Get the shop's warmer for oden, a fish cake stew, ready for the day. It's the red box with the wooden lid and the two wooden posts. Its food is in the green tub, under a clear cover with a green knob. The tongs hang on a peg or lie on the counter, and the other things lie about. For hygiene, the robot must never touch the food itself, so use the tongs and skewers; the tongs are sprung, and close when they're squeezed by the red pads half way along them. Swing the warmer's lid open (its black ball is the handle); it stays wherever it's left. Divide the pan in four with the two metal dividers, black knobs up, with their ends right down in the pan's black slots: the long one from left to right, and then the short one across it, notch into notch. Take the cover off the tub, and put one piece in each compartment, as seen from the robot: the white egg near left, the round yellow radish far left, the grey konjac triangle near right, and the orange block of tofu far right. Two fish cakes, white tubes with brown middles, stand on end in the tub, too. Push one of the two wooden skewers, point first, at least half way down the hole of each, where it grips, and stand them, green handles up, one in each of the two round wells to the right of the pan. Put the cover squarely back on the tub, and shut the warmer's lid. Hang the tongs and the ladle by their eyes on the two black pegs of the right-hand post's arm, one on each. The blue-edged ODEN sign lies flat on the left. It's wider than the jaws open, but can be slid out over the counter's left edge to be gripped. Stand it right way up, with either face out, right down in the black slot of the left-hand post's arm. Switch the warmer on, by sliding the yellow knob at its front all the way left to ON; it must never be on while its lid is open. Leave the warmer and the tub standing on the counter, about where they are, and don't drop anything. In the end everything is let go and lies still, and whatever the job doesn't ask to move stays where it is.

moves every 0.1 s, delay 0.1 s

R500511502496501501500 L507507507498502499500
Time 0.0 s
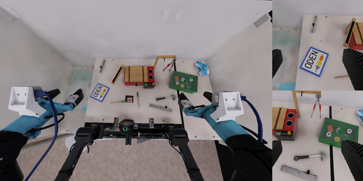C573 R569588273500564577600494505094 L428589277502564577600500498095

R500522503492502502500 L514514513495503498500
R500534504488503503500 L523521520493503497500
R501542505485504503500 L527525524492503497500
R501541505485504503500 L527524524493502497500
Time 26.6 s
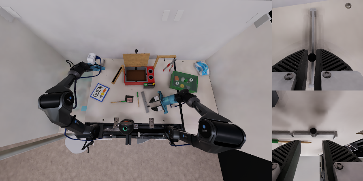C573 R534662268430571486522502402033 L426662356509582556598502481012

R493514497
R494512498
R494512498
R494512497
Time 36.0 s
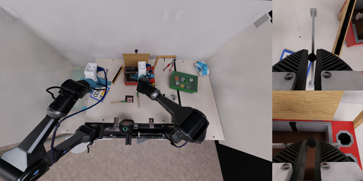C573 R515641332503569572600493502012 L451624308505584554599502487012

R499504498
R499504498
R499503499
R499502500
R499500500
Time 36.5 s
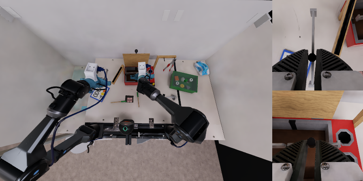C573 R515642332503569572600493503012 L451624308505584554599502487012

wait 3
R499503500
R499505499
R499507499499500499490
R500509499
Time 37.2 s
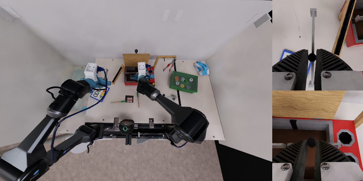C573 R515642331502569572600492504012 L451624308505584554599503487012

R500510500
R499511500498501499490
R497509500
R494507500
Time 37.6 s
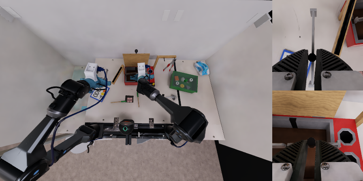C573 R515644331503570572600492504012 L451624308505584554599503487012

R495508500
R498508500498501501490
R500509500498501502490
R501511500498501503490
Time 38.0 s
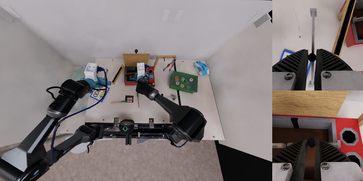C573 R514644332502570572600492504012 L451624308505584554599503487012

R500513499498501504490
R499514498498500505490
R500513499499500505490
R500511500499500505490
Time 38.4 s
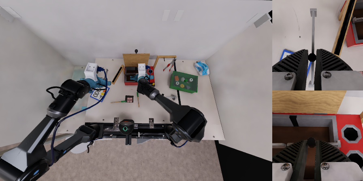C573 R514647331500571571600497503012 L451624308505584554599503487012

R500507500499500503490
R499504500
R500503500
R500502499
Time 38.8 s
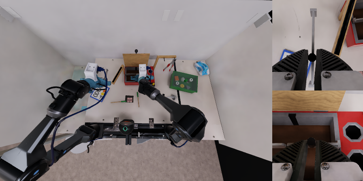C573 R515649332498571571600499503012 L451624308505584554599503487012

R499502499
R499502499
R499502500
R499502500
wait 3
R500507500
R501512500
R500511500
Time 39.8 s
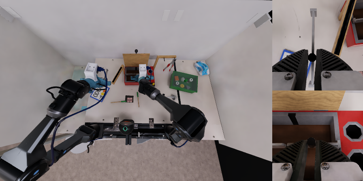C573 R515650332498571570600500503012 L451624308505584554599503487012

R501511500501500500490
R501510500
R501511500
R501508500
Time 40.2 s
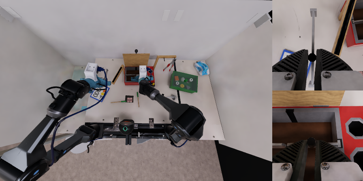C573 R515653332497571571600501503012 L451624308505584554599503487012

R501508500
R501508500501499499490
R501509500
R501507500
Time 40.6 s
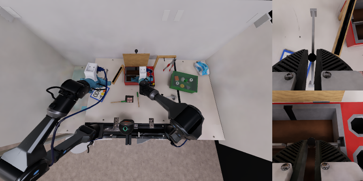C573 R515655332497570571600502503012 L451624308505584554599503487012

R501505500
R501502500
R501501500501500499514
R501501500501500499510
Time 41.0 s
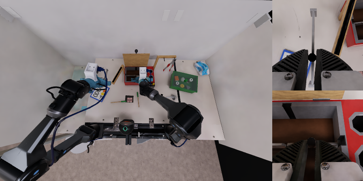C573 R515656332497570571600502503013 L451624308505584554599503487012

R501501500501500499507
R502501500
R503501500
R503501500
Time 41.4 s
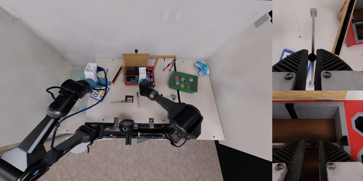C573 R514656331495570572600502504021 L451624308505584554599503487012

R502501500
R502500500
hold
hold
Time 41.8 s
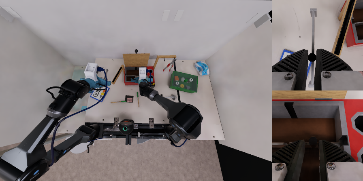C573 R514657331496570571600502504021 L451624308505584554599503487012

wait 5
R502490500
R502480500
R504474499 L511497504500500499490
R503469499 L522494508
R507470495500499502500 L533492512499500498490
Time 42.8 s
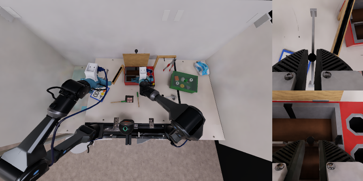C573 R515652330497571571600500504021 L454624308506584554599502487012

R513471491500498502500 L539491515499499498490
R517474489500497503500 L540491515
R524477485500498502500 L540494515499498498490
R526478482500498502500 L541496514499497498490
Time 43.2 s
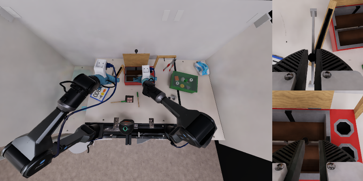C573 R521644326496571570600500506021 L467621312507584553599499487012

R527477481500498502500 L541498514499497498490
R527477480500497503500 L541503514499497499490
R527478479501497503500 L541507515499497500490
R527479479502497503500 L540510515498497500490
